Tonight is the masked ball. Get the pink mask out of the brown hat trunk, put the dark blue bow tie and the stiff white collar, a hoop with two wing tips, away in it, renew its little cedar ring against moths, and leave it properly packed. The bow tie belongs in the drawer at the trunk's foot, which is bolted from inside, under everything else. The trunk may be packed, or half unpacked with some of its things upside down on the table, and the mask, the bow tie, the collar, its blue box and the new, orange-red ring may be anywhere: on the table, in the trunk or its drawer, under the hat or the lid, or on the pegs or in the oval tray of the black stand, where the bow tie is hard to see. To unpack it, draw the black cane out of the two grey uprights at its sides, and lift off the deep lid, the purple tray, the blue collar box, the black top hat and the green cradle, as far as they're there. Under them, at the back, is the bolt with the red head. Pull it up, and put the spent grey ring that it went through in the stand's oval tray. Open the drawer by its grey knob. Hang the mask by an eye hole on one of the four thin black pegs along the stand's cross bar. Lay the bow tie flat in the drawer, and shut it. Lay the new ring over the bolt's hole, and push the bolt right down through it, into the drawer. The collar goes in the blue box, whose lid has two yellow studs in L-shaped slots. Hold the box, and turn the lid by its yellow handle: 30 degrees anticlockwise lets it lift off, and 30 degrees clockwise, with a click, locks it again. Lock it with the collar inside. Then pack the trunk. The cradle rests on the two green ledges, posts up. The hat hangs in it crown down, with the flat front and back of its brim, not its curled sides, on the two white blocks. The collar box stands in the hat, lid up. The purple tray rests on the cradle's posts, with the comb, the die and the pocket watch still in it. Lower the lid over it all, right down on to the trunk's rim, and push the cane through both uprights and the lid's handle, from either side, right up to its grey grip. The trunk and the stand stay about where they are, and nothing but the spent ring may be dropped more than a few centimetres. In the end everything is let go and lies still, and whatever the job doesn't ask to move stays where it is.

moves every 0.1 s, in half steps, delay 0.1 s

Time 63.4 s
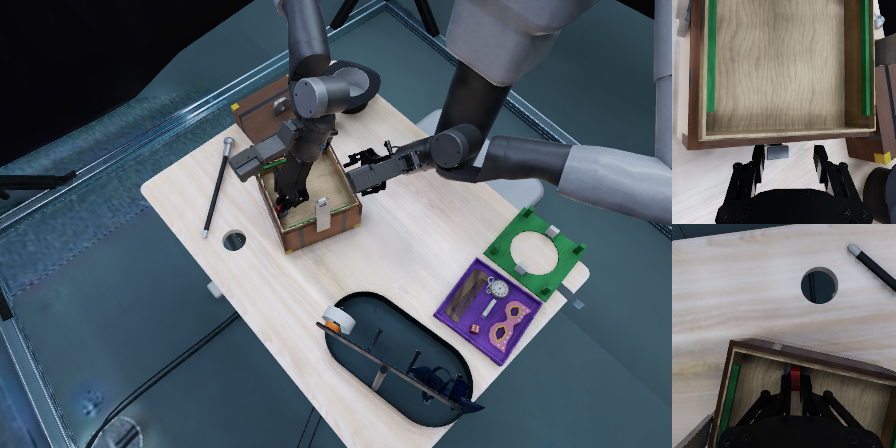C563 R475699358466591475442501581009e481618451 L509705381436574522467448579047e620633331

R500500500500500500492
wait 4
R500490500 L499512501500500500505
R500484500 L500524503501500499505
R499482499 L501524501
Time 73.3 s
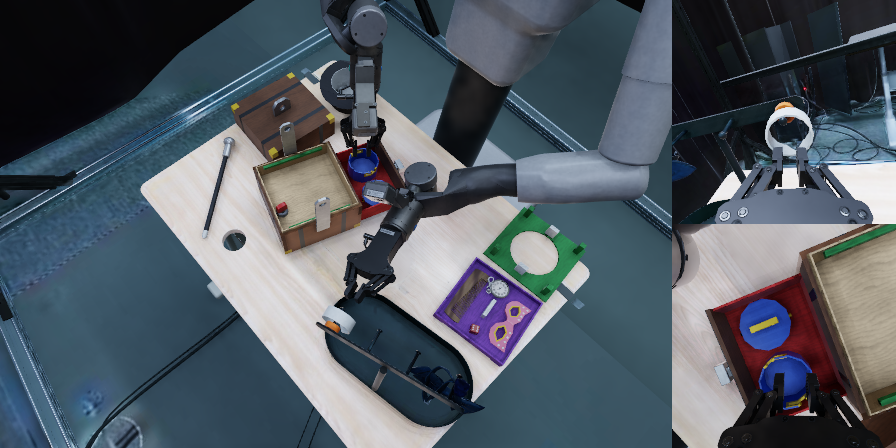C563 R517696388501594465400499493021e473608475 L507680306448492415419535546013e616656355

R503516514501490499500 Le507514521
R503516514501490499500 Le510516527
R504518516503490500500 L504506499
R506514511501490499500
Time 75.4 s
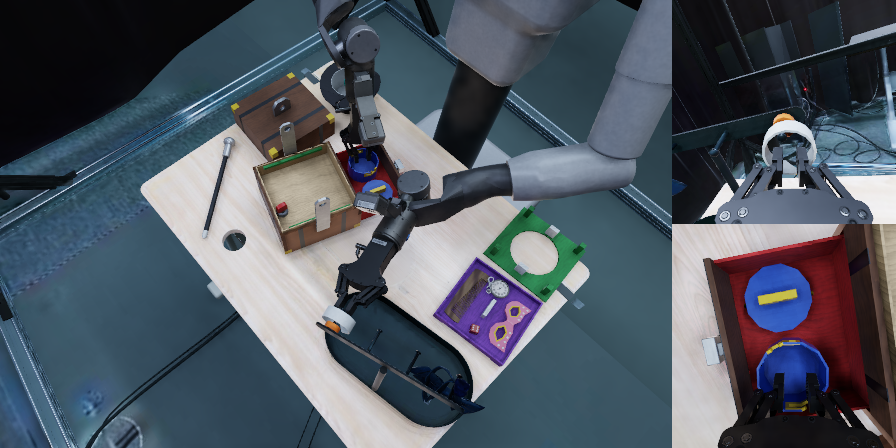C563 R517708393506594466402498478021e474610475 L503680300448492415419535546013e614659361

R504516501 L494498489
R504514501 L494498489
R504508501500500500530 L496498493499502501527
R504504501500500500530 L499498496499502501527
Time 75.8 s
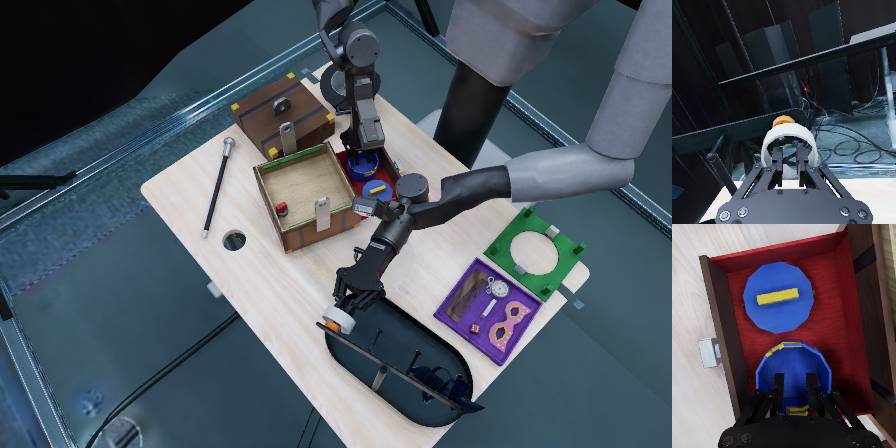C563 R517710393506594467402498478030e474611475 L502680299448492415419535547021e613659360

R504502501500500500520 L501500499500500500518
R504502501501500499509 L501500499500500500512
R504502501501500499509 L501500499500500500512
R504502501500500500509 L501500499500500500512
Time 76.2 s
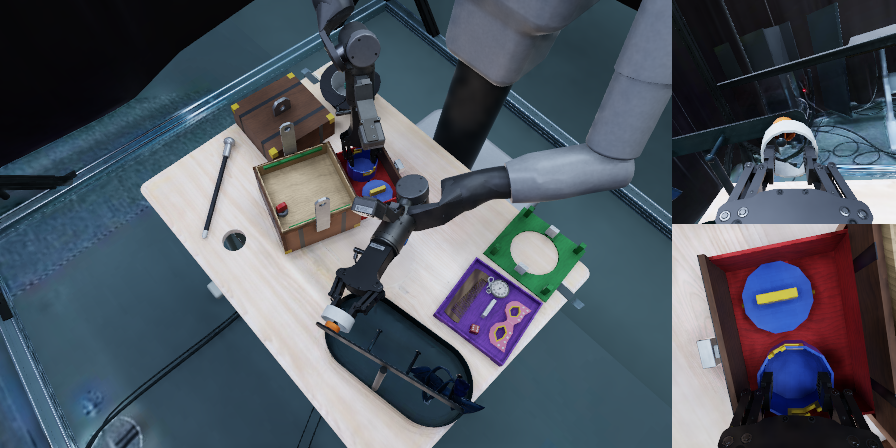C563 R517710393506594467402498478042e474611475 L502680299448492415419535547027e613659360

R504502501500500500509 L501500499500500500512
R504502501499500499509 L501500499500500500512
R504502501500500497509 L501500499500500500512
R504502501501500499509 L500500500500500500512
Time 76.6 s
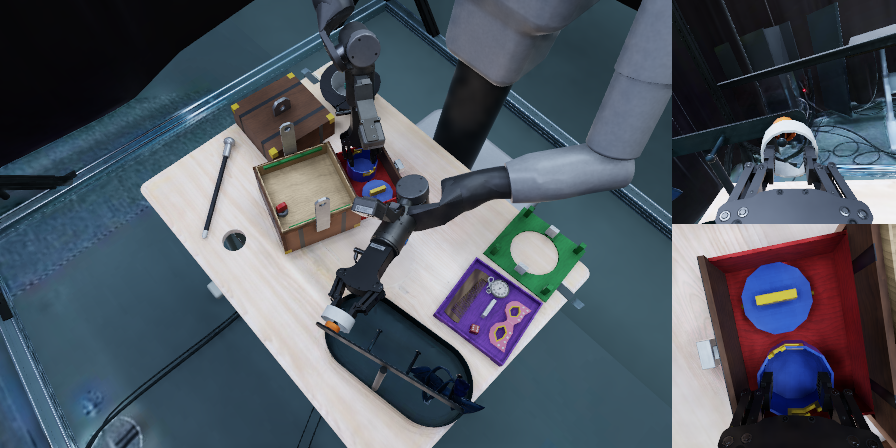C563 R517710392506594466402498478042e474611475 L502680298448492415419535547027e613659360

R504502501501500499509 L500500500500500500512
R503502503500500500509 L500500500500500500512
R503502503500500500509 L500500500500500500512
R503502503500500500509 L500500500500500500512
R504502501501500499509 L500500500500500500512
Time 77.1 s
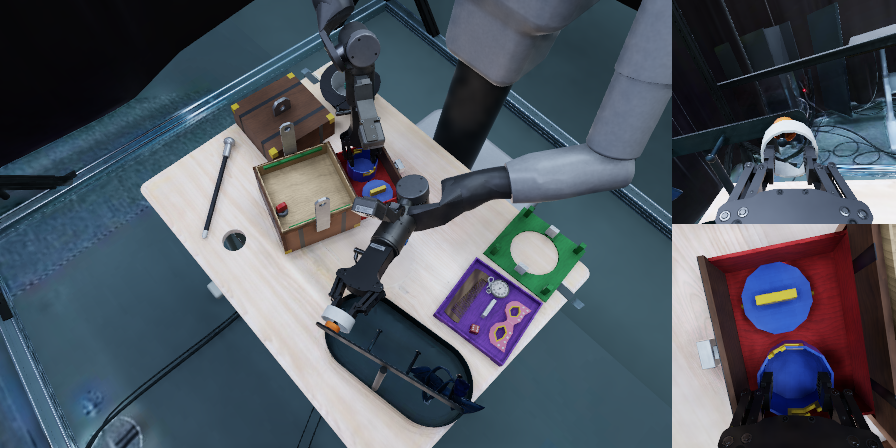C563 R517710393506594466402498478042e474611475 L502680298448492415419535547027e613659360

R504502501501500499509 L500500500500500500512
R504502501500500500509 L501494504500500500512
R504502501500500500509 L503486506500500500512
R504502501501500499509 L516490524500500500512
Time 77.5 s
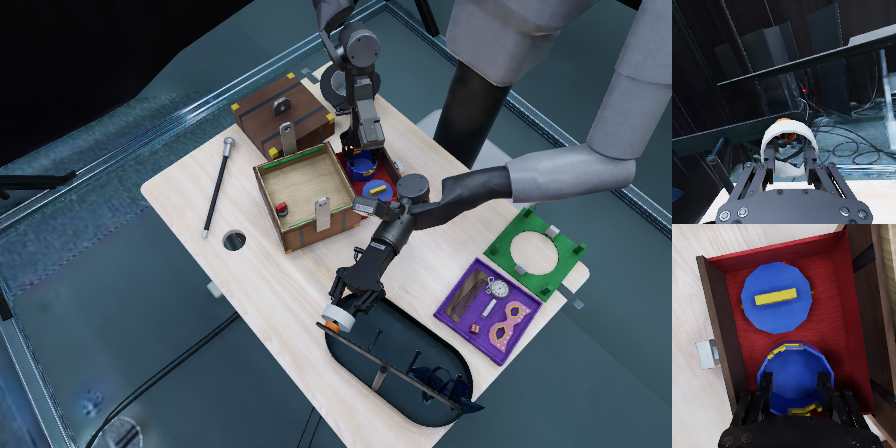C563 R517710393505594466402498479042e474611475 L502678299447492415419535547027e615659360

R504502501501500499509 L526496539500500500512
R504502501501498499509 L534504539508506491512
R504502501500498500509 L539504532515510487512e571500505
R503502503500500500509 L544498518521512484512e581490495
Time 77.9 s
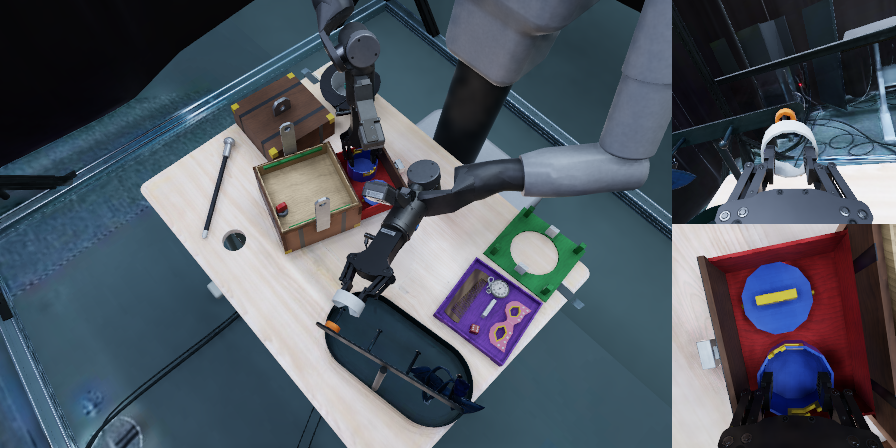C563 R517710392506594467402498478042e474611474 L509678306444499417422536552027e624658360

R503502503500500500509 L548500511525514480512
R503482503500500500511 L550494507525514477512
R504462501501500499511 L548492508525514477512
R501440496499500499511 L543492508524512481512
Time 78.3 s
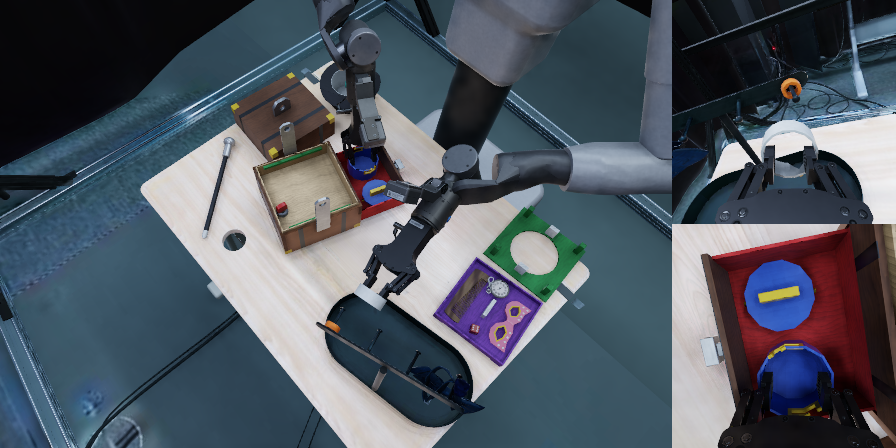C563 R518707393506594468402499478042e473610475 L518680309438525426435536566027e638654356

R499428496497500500511 L541492504520510483512
R500436497497500500511 L531496503514508489512
R524454481499488501511e498494487 L533496501515506487512
R549466470500478500511e501500456 L538502507520506483512
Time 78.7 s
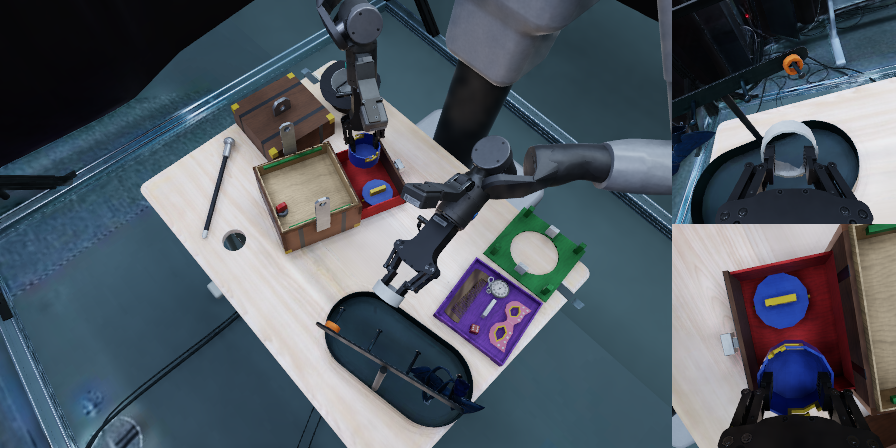C563 R519696393506594468403498476042e473605476 L525681310438543434443533575027e647648352

R548476471499482499511 L528494503511504489512e523486497
R544488473499482499511 L525496500510504490512e518490501
R555492467500478500511 L530504504515504487512
R562492463499476501511 L533500501513502487512
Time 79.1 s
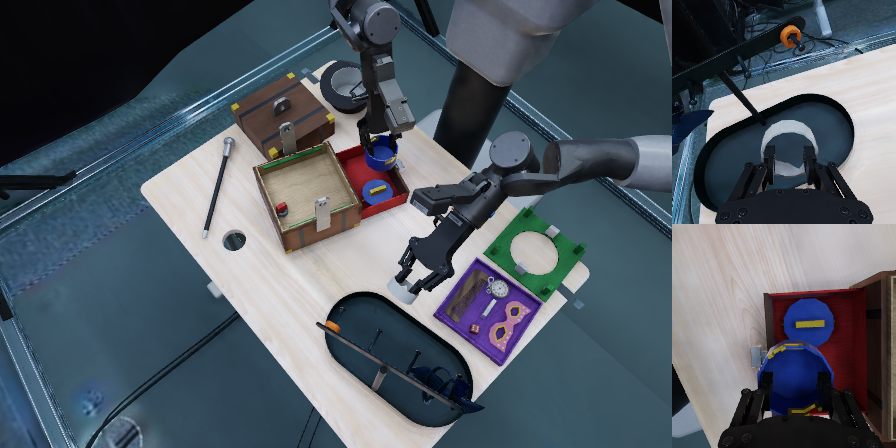C563 R530692387512594469408499461042e474605466 L531681311440555442449530581027e651645351

R562496463499474501511 L531500503513502487511
R562500463500474500511e519484423 L531502505514502486511
R560500464500476500511e520480425 L531500503513500487512
R558506464499474501511 L531500503511500489511
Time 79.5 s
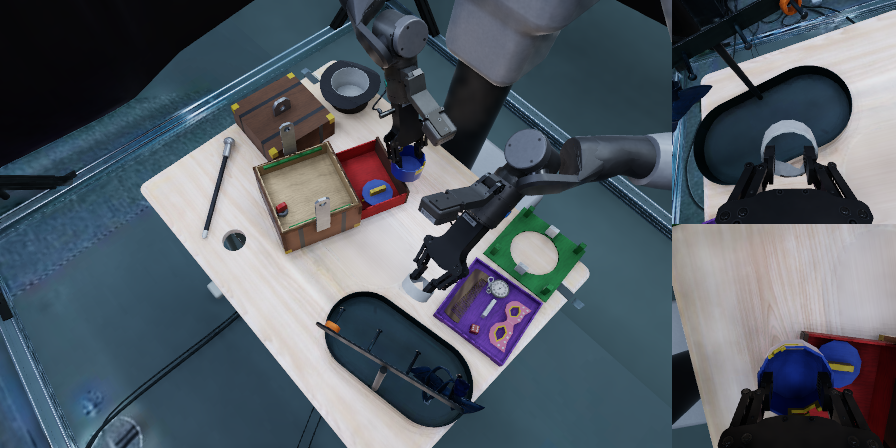C563 R544692379518594472418499443042e478604450 L538682313446568450453525585027e654642350

R560512464500474500511 L531502503513500487511
R560514464500476500511 L531502503513500487511
R559518465500476500511 L533502501513498487511e507472479
R560522467500474500511e542494435 L534504502511498486511e508466472
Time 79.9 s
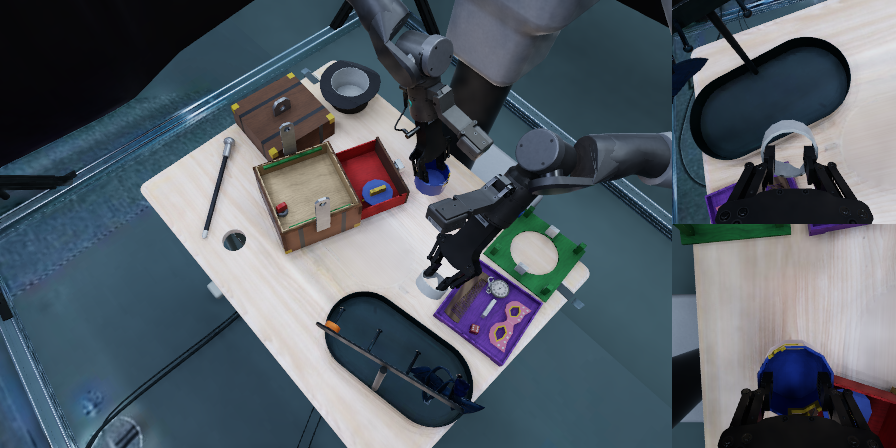C563 R555695373523594475428499431042e483604439 L544684315452577457455520587027e655640349

R551520471500480500511e539496446 L530500498507500487511
R534536477500486500511 L531504505511500486511
R525554483500490500511 L538506507515498484511
R516564496500494500511 L537506508515496484511e503462472
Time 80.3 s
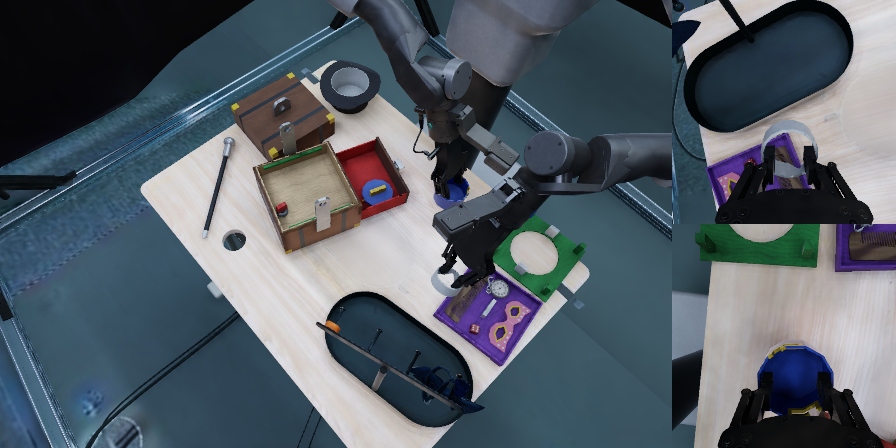C563 R563703367526594477437498422042e490607430 L552685318462586467457516589027e656634344

R507564501500498500511e513554501 L535506507514496486511e505450463
R501550504503500500511e507552510 L537506502511496483511
R507534504503502497511 L533508510513496484511
R504512499500500497511 L527508512513496487511e500460475
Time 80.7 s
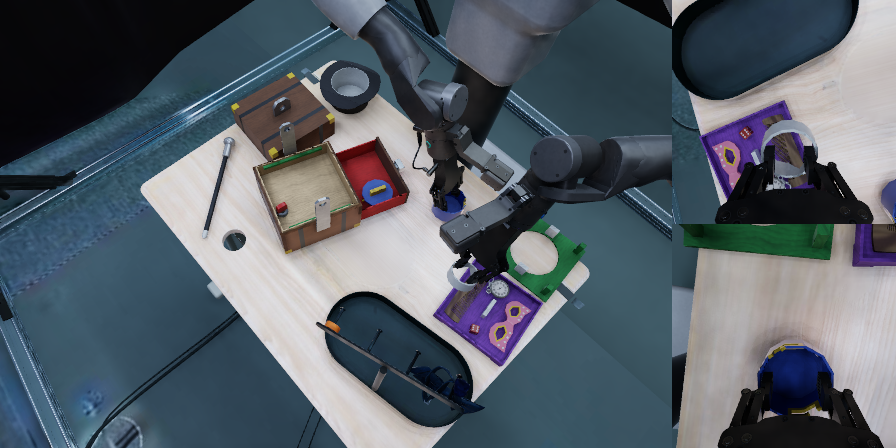C563 R563711367525594478437499422042e493613429 L558687320472592474456511589027e656628340

R504504501500500500511 L527508512511496489511e503450472
R503502500500500500481 L527506510508496489511
R506500500500500500481e500516508 L523508514510496490511
R506500500500500497486e499520510 L519508515510494490511
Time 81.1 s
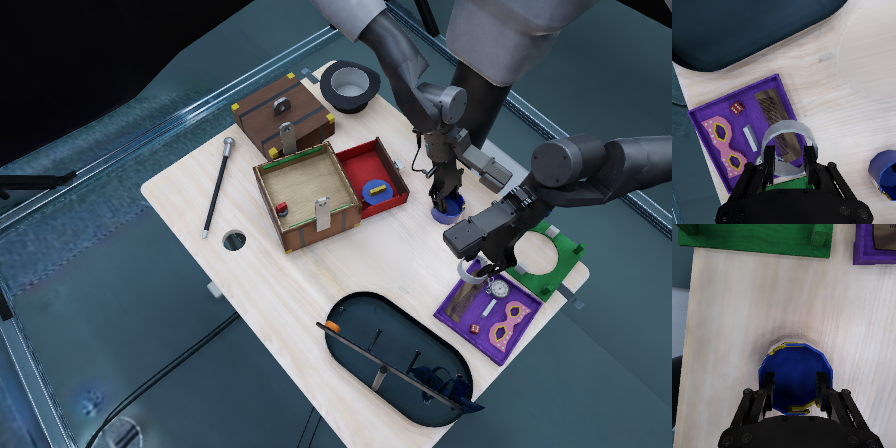C563 R563712367525594478437498422026e492614430 L564689325481597483454506589027e656622336

R506500503 L519508515508494491511e494470483
R503472500 L513508518507494493511e494466480
R500500500 L500500500500500500511
R500500500500500500500 L500500500500500500511
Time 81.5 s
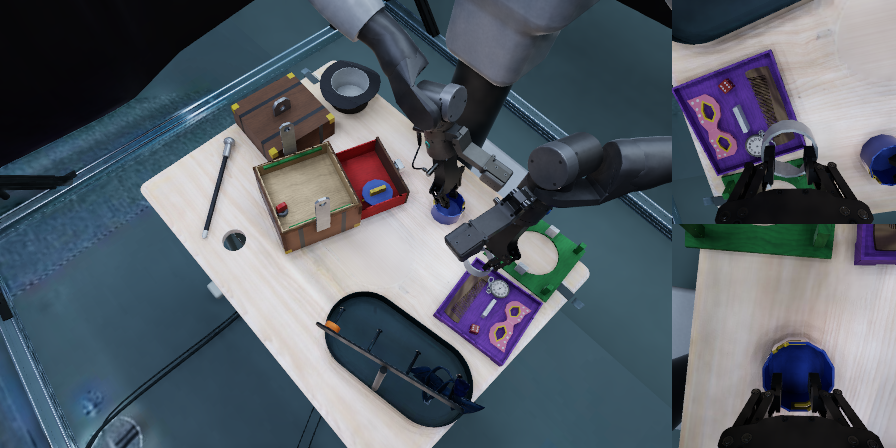C563 R563710367526594477437499422025e492615431 L565690327484598486452505588027e656619335

R500504508 L507500501501498499511
R506494503 L503502500501498499511
L501500499500500500511
L499500499499500499511
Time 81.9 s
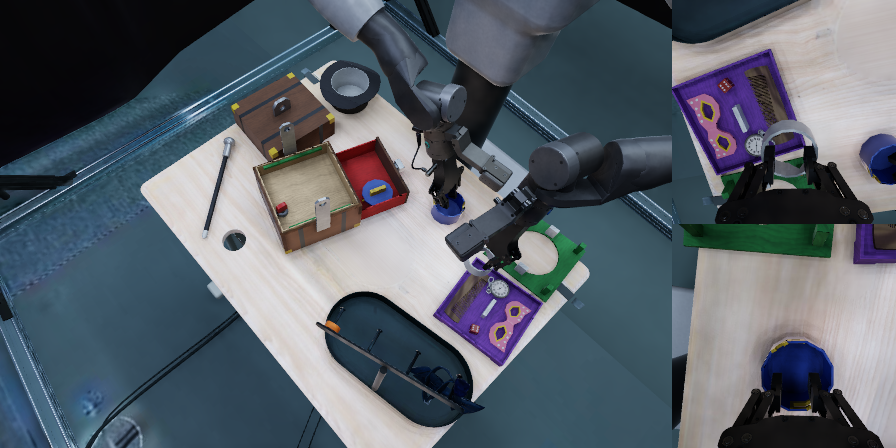C563 R563711368526594479437500422025e492615431 L566690327485598487451504587027e656618334

L500500500499500499511
L499500501500500500511
L499500501500500500511
L499500499500500500511
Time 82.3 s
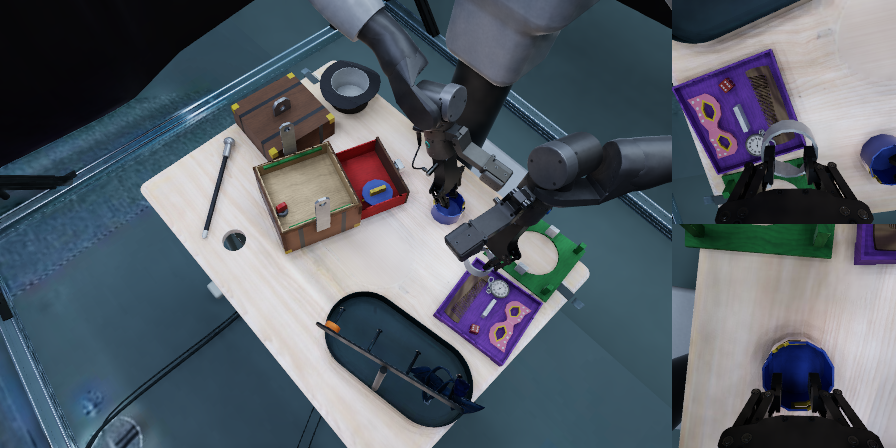C563 R563710368526594479437500422025e492615431 L566690327485598486451505587027e655618334

L499500499500500500511
L499500501501500501511
R500472500 L502504510503500500511
R500444500 L504508518503498497511
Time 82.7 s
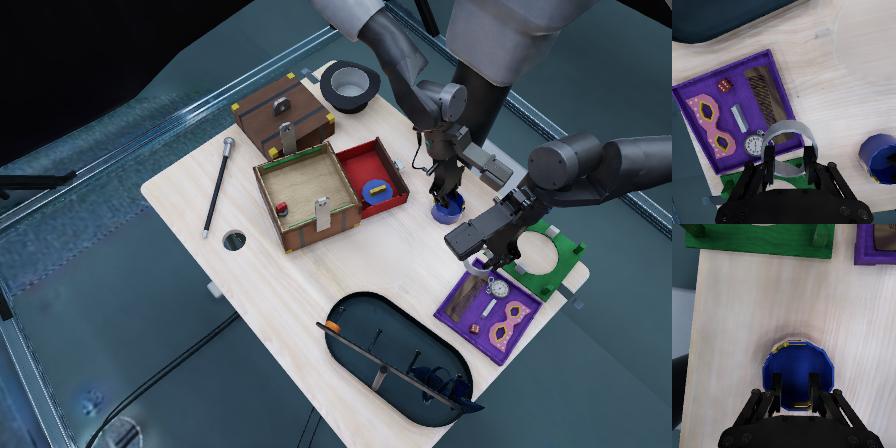C563 R563707369526594479437500422025e491612431 L567690328486598487451504587027e655618334

R484440499497490500500 L506510525503496497511
R466452503499478501500 L505510530503496497511e493484490
R442472508500470503500 L505510530504496496511e493480487
R432486509500464503500 L504506524504498496511
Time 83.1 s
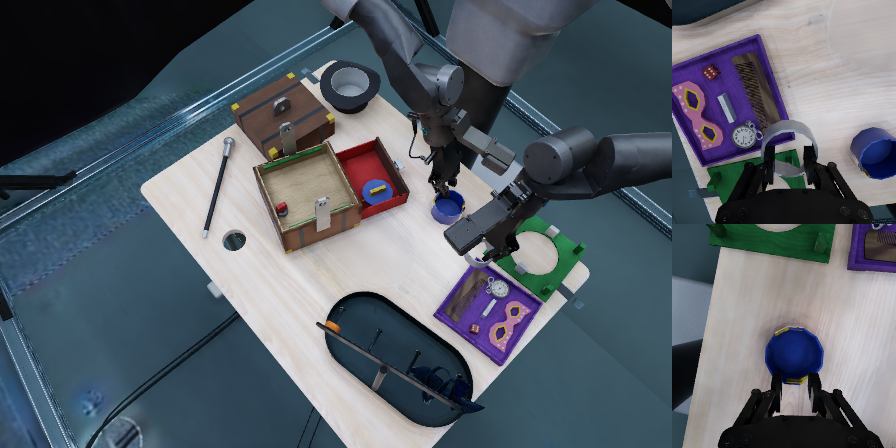C563 R559699369530594482449500414025e488604432 L568692334488599490449503586027e655618333

R424494512501462504500e483450514 L502508530503498497511
R424494512501462504500e486464517 L499510538504498499511
R432496509500464503500 L496512547504498499511
R435498509500464503500 L495514548503498497511e480508492
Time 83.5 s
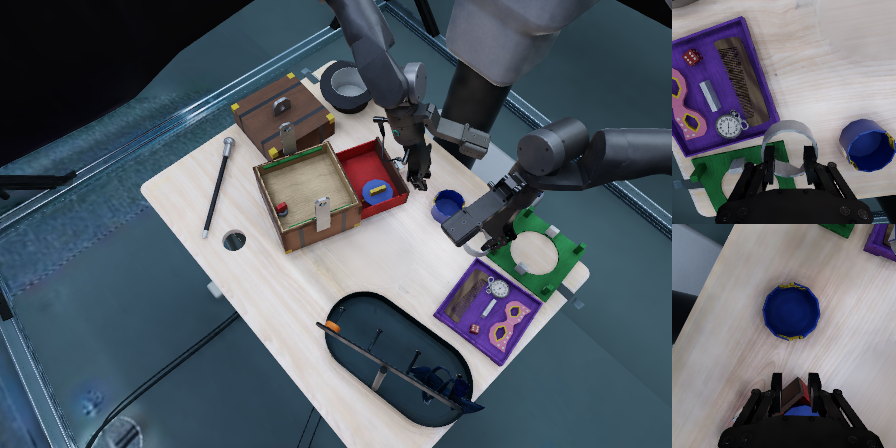C563 R545697372532594491475500403025e485594434 L568694340490599491447502585027e652618332

R442502511500464503500 L491516561504498499511e472510489
R445506508500464503500 L488514561503498497511
R453510508500464503500e500510500 L485516569503500497511
R460510506500466503500e501518499 L482518572503500500511
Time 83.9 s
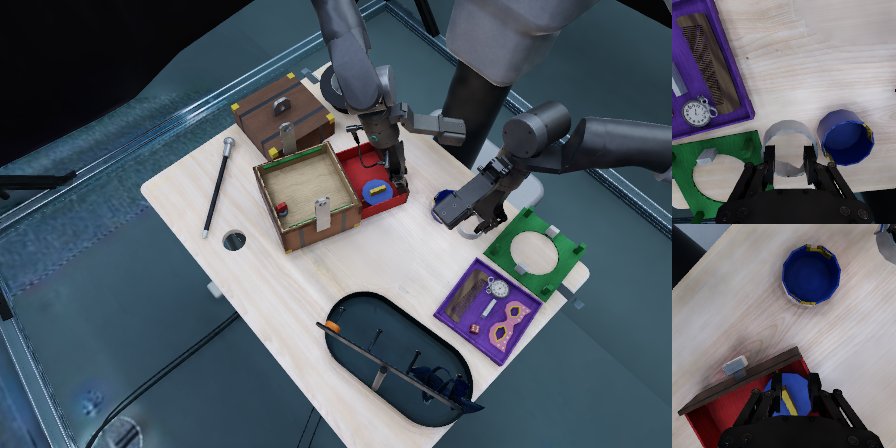C563 R534698374532595501505499400025e486591434 L566698354492599494445501583027e646622331

R480508503501478499500 L488510547501502501511
R484508502501482501500 L490508538501502499511
R486510503501480501500 L489510537501500499511e459492482
R486510506501480501500 L489508537500500500511
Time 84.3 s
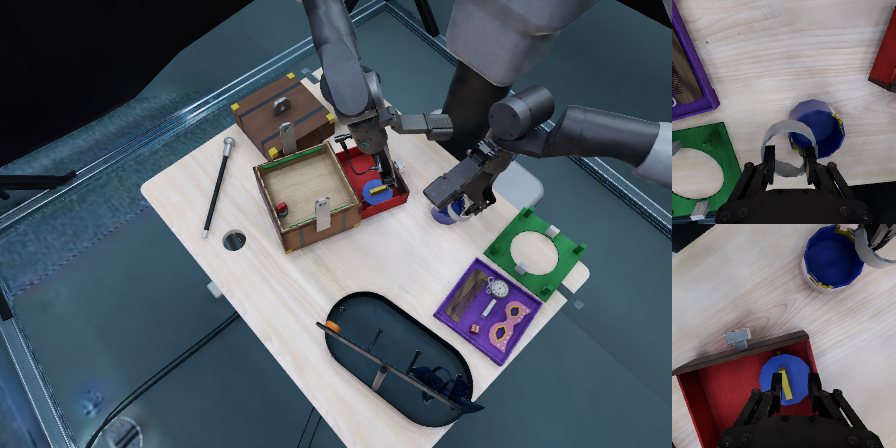C563 R531699375531595506520499402025e486594433 L564700362493600495444500583027e640623329

R487510504501484501500e499520501 L492506528500500500511
R492506503501490501500e496522504 L495504520500502500511
R496504501500492497500 L496508513500502500511
R492506503500488500500 L496510510500500500511e479490490
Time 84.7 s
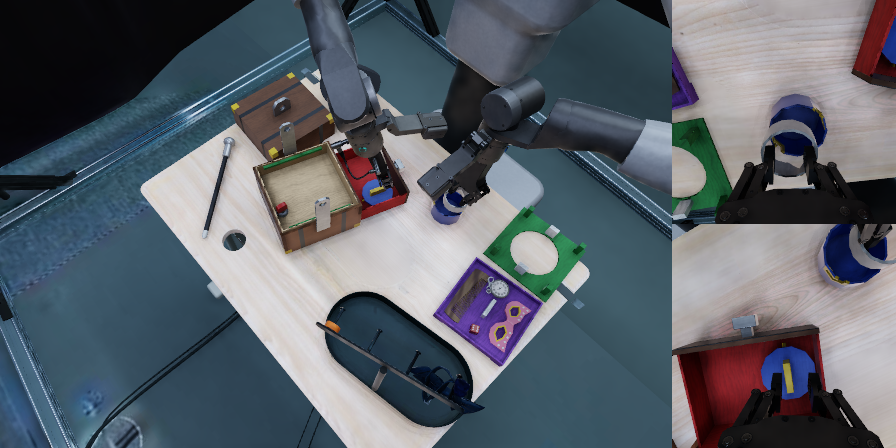C563 R529700375530595508527500404025e486595433 L563701366492600495445500584027e635622327

R489508503501488501500 L497512509500500500511e477486489
R493508504500488500500 L496510504499500499511
R492506503500490500500 L497510506499500499511
R492506506501490501500 L496510507500500500511
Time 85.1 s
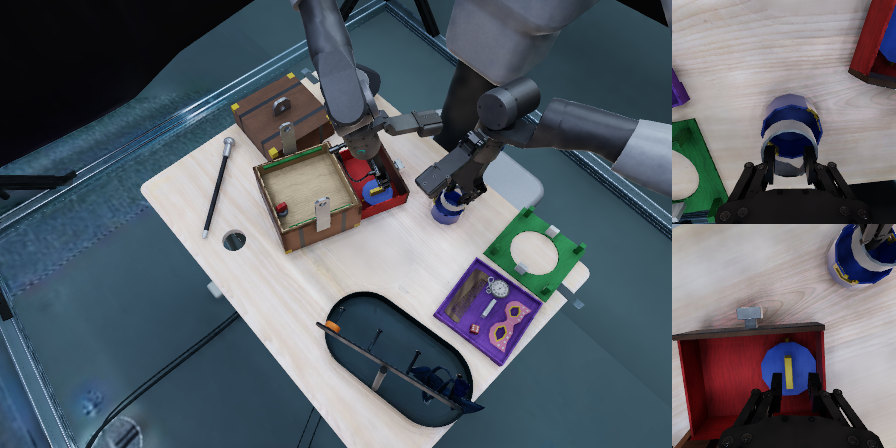C563 R527700375529595510536499407025e487596432 L562703368493600495445500583027e632621326

R490508504501490501500 L499512507500500500511e483490492
R494506503501494501500 L500508506500500500511e482484490
R497504503 L499502499499500499511
R500502503e497510503 L499500499500500500511
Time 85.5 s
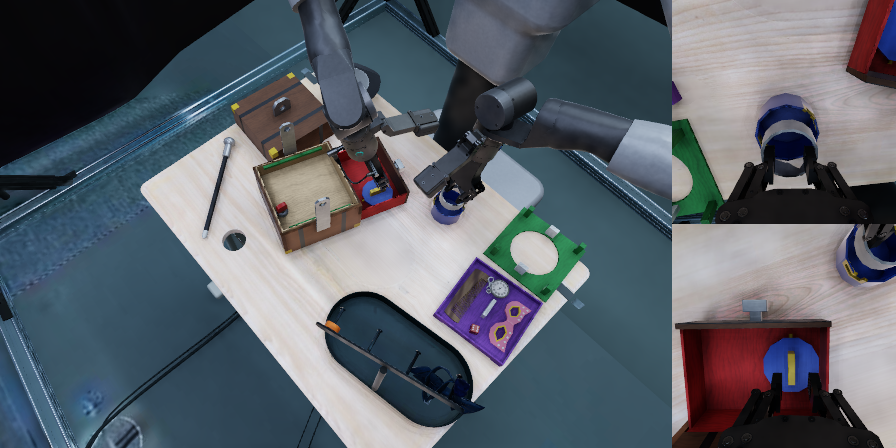C563 R526701375528595512539500408025e487596432 L562704369493600495445500583027e630620325

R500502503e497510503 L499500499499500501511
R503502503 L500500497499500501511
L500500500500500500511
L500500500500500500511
